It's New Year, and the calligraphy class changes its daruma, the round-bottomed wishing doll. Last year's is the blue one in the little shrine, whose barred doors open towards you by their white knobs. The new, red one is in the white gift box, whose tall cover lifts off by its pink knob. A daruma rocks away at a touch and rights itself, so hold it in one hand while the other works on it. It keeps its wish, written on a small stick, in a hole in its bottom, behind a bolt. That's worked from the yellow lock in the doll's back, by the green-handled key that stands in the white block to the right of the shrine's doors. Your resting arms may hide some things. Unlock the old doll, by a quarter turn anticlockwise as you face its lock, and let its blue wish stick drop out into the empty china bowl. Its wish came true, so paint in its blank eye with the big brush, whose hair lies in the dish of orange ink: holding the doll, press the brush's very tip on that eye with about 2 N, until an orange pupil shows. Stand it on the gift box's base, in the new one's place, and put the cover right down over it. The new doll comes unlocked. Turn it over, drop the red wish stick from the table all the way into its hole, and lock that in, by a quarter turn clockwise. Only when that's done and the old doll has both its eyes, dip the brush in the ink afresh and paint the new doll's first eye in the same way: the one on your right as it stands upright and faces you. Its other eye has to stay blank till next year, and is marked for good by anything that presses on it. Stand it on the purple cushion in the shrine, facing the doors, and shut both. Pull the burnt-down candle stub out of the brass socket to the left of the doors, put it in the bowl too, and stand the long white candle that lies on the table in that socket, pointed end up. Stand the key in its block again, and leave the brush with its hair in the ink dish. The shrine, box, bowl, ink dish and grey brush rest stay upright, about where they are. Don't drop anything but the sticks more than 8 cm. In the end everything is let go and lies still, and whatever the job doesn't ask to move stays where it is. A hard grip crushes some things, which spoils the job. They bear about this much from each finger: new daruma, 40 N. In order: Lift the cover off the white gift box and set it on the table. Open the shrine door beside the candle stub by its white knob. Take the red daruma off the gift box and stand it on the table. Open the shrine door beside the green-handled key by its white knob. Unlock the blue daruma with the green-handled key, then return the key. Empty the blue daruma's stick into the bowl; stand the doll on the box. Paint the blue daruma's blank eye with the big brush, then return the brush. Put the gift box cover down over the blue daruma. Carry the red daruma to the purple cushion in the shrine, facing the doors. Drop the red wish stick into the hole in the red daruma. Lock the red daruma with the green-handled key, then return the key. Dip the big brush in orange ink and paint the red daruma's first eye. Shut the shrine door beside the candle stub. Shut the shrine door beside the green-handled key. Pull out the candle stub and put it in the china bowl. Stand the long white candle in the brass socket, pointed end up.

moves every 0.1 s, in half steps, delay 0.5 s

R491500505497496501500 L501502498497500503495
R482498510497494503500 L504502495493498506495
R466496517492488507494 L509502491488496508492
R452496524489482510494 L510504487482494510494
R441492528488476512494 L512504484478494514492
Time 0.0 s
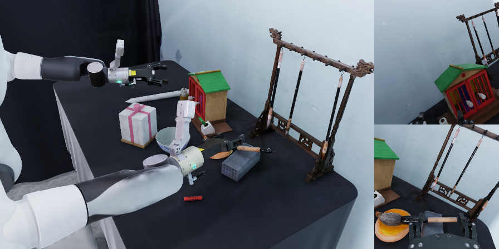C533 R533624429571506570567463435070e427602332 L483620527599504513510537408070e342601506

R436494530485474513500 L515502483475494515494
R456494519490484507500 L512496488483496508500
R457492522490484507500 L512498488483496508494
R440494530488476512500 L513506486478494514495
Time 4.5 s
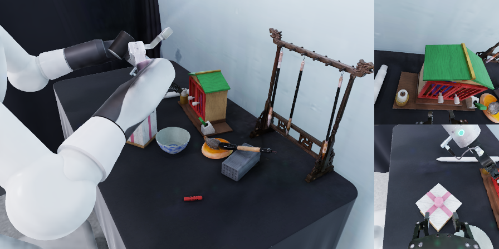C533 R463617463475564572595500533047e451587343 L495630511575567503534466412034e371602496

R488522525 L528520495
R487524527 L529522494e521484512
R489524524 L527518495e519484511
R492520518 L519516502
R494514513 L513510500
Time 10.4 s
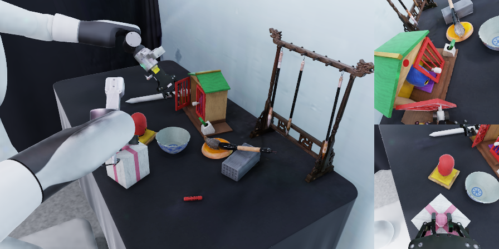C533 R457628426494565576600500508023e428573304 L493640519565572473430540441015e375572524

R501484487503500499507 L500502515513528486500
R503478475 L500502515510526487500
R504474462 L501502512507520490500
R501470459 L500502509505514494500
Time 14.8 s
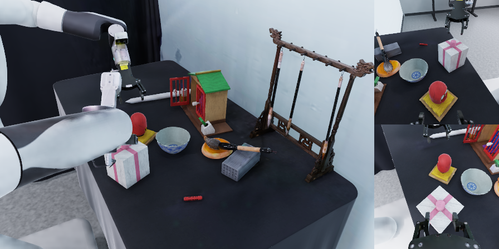C533 R458620417495564577600500507046e429551298 L454628488527562426406501467068e362563532

L503504493500496500500
L506512487500492500500
L507524475498490499500
L511532467499488502500
L512540459499488502500
L513536458498490499500
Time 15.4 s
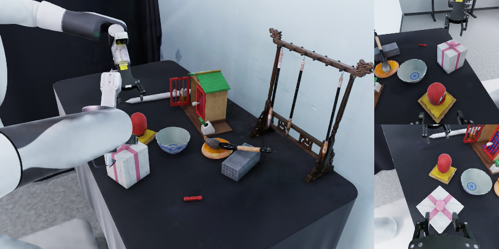C533 R458620417495564577600500507046e429551298 L455628486527562426406500466068e362563532

L507528466499494502500
L506522472
L509518476
L507520479500498500500
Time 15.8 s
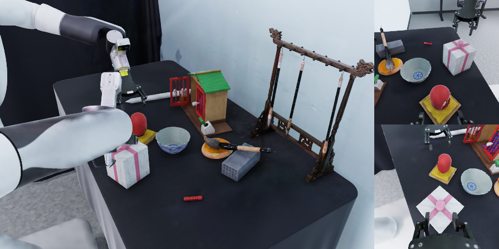C533 R458620417495564577600500507046e429551298 L457633482533562429409500458068e361564532

L507516485
L504514486
L506510487
L505512489
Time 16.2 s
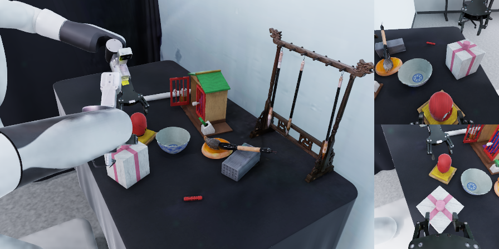C533 R458620417495564577600500507046e429551298 L460638475535562430411500455068e363568530

L504510491
L502510492
L503510493
L502506496500500500481
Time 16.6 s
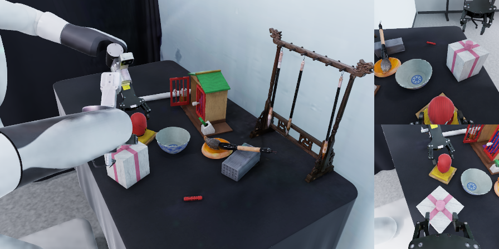C533 R458620417495564577600500507046e429551298 L461641473536562430411500454068e365569529

L501502498500500500481
L500502500500500500487
L500502500500500500494
L500502500500500500494
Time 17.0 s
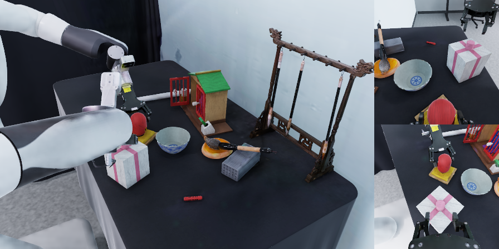C533 R458620417495564577600500507046e429551298 L462642471536562430411500454068e366570528

L500502500500500500494
L500502500500500500504
hold
hold
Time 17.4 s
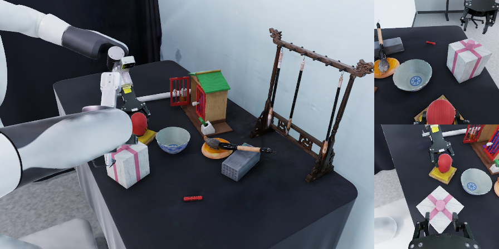C533 R458620417495564577600500507046e429551298 L462643471536561430411500454056e366570528

hold
L500494500
L500488500
R501500503 L489472504499502502500
R502500505499502502500 L483458512499506502500
R511496520502510505500 L478448523497504501500
R519494531505514509500 L471444530
R527488547508520512500 L459450536497498497500
R536488556507526514500 L452458537495494496500
R524486544507518508500 L466474526497496497500
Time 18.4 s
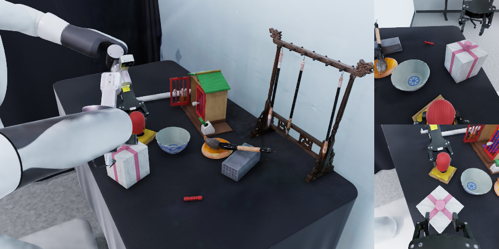C533 R458620417495565576600501506046e429555299 L459639471533562429410498456056e364568529

R525486547508518510496 L466486531500494496500
R534492555508526517500 L457486540501492494500
R523490546508518512500 L468492536499492497500
R520488542507516510500 L467498533501496498500
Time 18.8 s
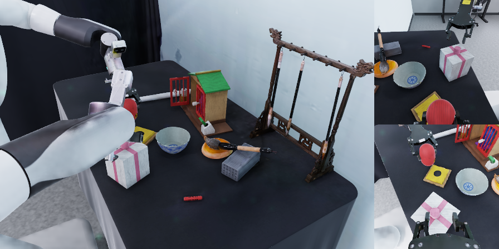C533 R463620424501563578599510491046e427568302 L451630478535560428411497455056e355563533

R529492546505524513500 L457502540
R521490549508520512500 L457506542
R521490549508518512500 L463518542504500502500
R529494553505522513500e507548562 L462528549505502503500
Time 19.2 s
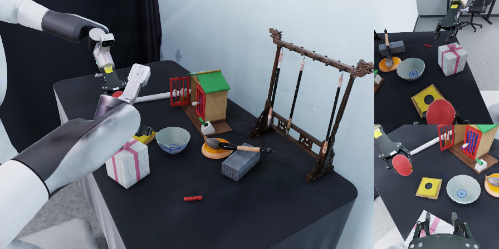C533 R468619432506560580596518479043e427581309 L445628484539559430413499451056e346560535

R523492550506520511500e510534555 L468528545
R525496556506520511500 L473532534
R531504563505524513500 L473538530
R523502561506518511500 L476536524
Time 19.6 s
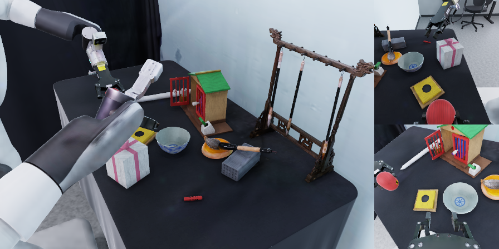C533 R473618440514558580590526465043e427592318 L437629491540560430413500451056e339557535

R521506560507518510494e513518559 L486530516499498502500
R531512563505522509494e515514562 L494530508
R530516564502520510500 L497530507
R528512568504520511500 L498522504
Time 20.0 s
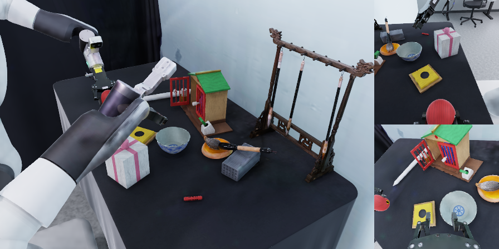C533 R481618451524558578578536449043e427601332 L430637500539561431413501451056e337557534

R527514570505520509500 L500514500500498500500
R529514571505520509500 L502510501
R514506546502512505500 L500506500
R514506546502512505500
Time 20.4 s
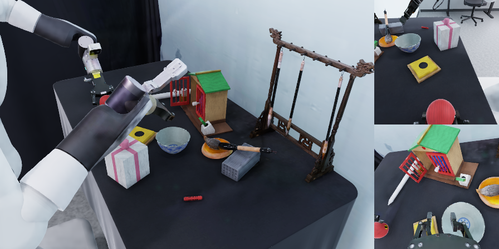C533 R486621460531558575568542440038e428606345 L428643503539562431413500450056e338559534

R527514556503520508500 L501502498
R525514565502518510500
R514504546502510505500e518486541 L501500498
R513502539503510503500e522484528 L501500498
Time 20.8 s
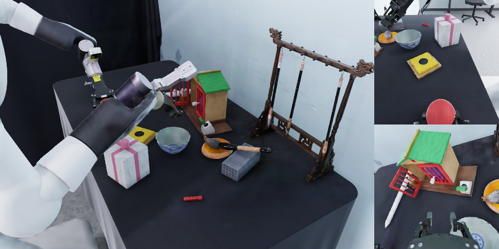C533 R492625472539558572555548432037e427609361 L427646503539562432414500450056e339560534

R517506534501510503500
R513504534500508504500
R510500531501506503500
R508500526502506501500e521484516
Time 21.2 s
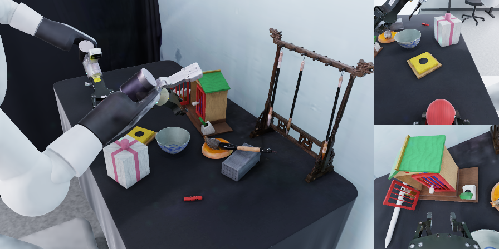C533 R497628483544560567542552426037e427608373 L427647503540562432414500450056e339560534

R506498520e526484505
R509500513498502499500
R509500513499504502500
R502500519
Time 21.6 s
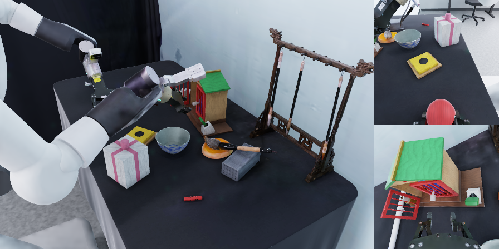C533 R501630488548561564535553423037e430605377 L428647503540562432414500450056e339560534

R504496520500504500500e520484509
R504496515e525484503
R506494507
R503496503
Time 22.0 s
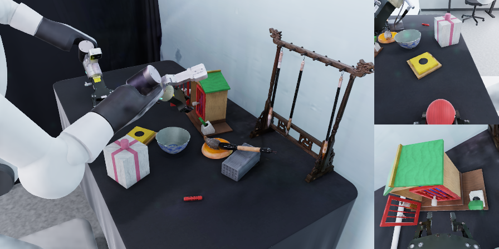C533 R503631490549561562532554422037e433603379 L428647503540562432414500450056e339560534

R498498504
R498498504
R498498504
R501498503
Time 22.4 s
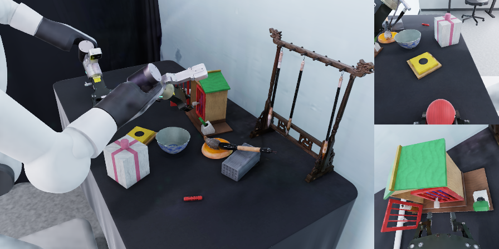C533 R503631492550562561529554421037e435601381 L428647503540562432414500450056e339560534

R499498502
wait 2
L500500500500500500514
L500500500500500500513
L502500501500500500510
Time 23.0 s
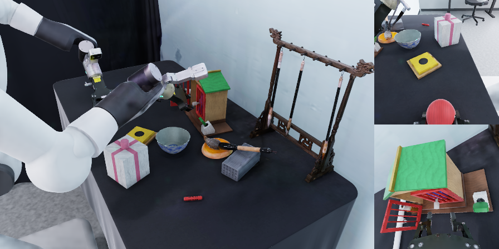C533 R503631493550562561529554421037e436601381 L428647503540562432414500450056e339560534

hold
hold
hold
hold
R502504505 L497496505
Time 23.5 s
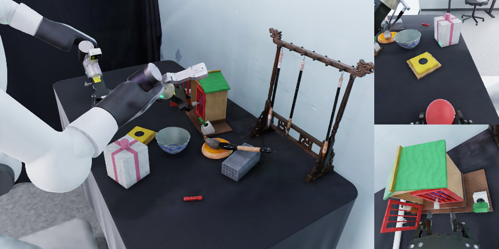C533 R503631493550562561529554421037e436601381 L428647503540561432414500450068e339560534

R501506512 L495492511
R507512519 L491482520
R509516524e520480514 L487474527
R511518525e524478515 L485470533
R518516519 L486472531
R515514516 L490476526
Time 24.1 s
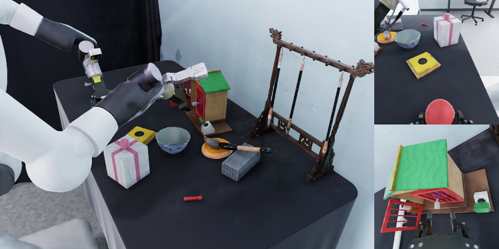C533 R503632493550562561530554421037e436601382 L427647503539561431413499450068e339560534

R506506511 L496486518
R505504509 L495488515
R507506508e517484501 L495486515
R507506508e520482500 L495486515
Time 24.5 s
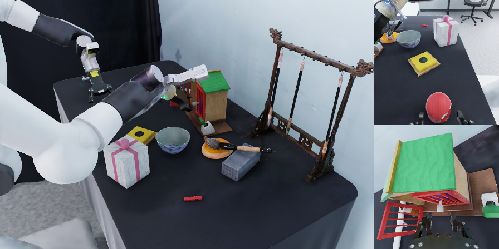C533 R505636498550562561530554421037e438597385 L423642509539561431413499450068e336557534

R514504502 L496488514
R511504501 L497490512
R507504503 L499490513
R506504505 L497488512
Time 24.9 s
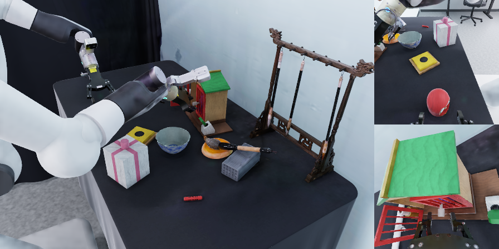C533 R505637501550562561529554421037e439596388 L422640511539561431413499450068e334556534

R505502503e513488500 L498490510
R504502502502500501472e512490497 L499494506
R511500496501500498472 L501496503
R507502494500500500482 L501496503
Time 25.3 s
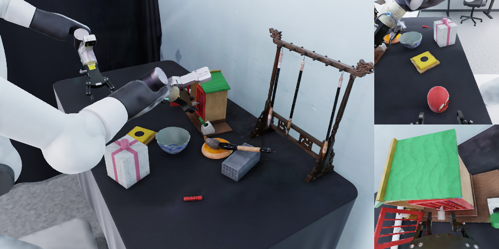C533 R507638502550562561530554421037e442593388 L421638514539561431413499450068e333555534

R503496499 L501496503
R503496499 L502498501
R503498499
R503498499500500500505
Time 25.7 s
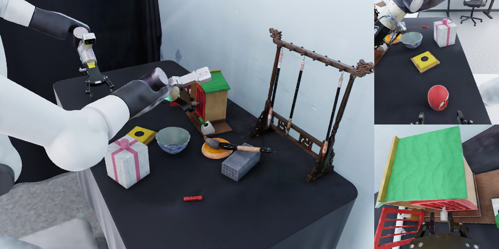C533 R507639503549561562530555422020e443592389 L420637515539562432413499450068e333554534

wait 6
R501498498498498499500
R499498497495494497500
R495498496492486494500
R492498494488478492500
R489500491484472491500
R488500488482470487500
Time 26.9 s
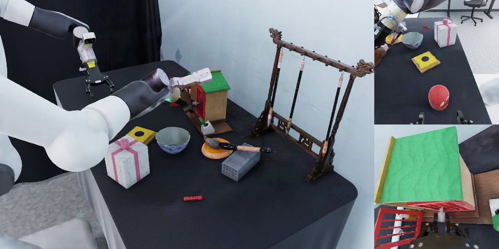C533 R507639502549562562530554422014e444592388 L421636515539562432414500450068e333554534

R488500488482468487500e533472480
R488500488482468487500e533470482
R490498484483466485500
R490500484483468484500
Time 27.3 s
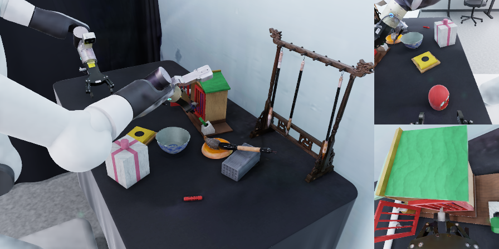C533 R506639501544565563541547422014e446590386 L421636515539562432414500450068e333554534

R491500485486468483500
R491500485486468483500
R492500483486468483500
R492500483486468483500
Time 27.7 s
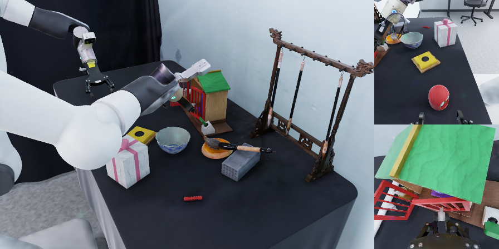C533 R504639497534570563565531431014e452585382 L421636515539562432414500450068e333554534

R494502484489468482500
R495502482489468480500
R497502483491468481500
R497502483491468481500
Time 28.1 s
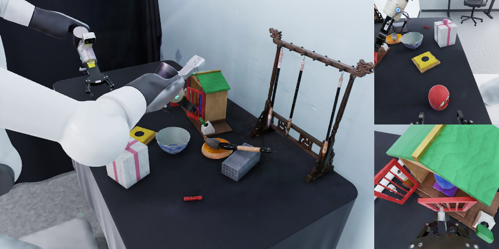C533 R502639494529572563583515446014e457580378 L421636515539562432414500450068e333554534

R499502482492468479500
R500502480494468480500
R500504480496470480500
R502504481497470479500
